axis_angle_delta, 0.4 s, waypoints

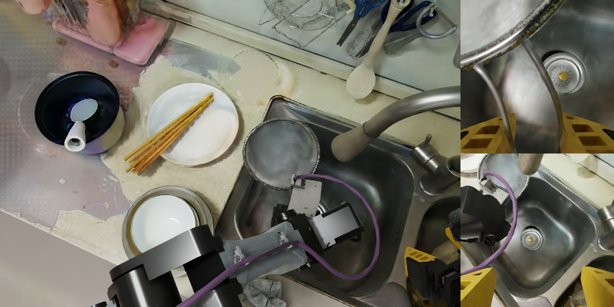R 165 -276 224, 64 32 -70, 45 -89 0, 64. L 247 -110 -7, 47 -6 -88, -11 -99 1, 30. Camera 69 22 809, 35 1 -94, 6 -100 1

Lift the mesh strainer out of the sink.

right position: 0.0 0.0 0.1; rotation: -0.09 -0.94 0.31 0.3; gripper: 6.4
left position: -1.1 0.9 7.0; rotation: -0.45 0.44 0.78 22.3; gripper: 0.0
